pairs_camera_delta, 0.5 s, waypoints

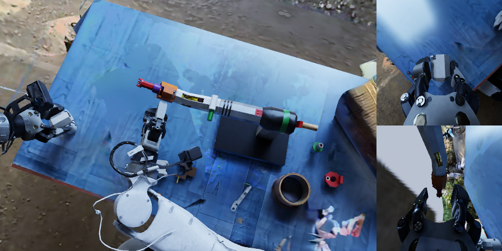R -69 -43 743, 25 -93 28, -29 21 94, 58. L -343 -12 821, 61 -12 78, 50 82 -26, 45. Camera 857, 0 -31 -95

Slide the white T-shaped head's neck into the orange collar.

R: position x=+0 y=+0 z=+0 rotation rx=+0.0 ry=+0.0 rz=+0.0 grip=+1 | L: rotation rx=+0.0 ry=-0.1 rz=+0.1 grip=+14
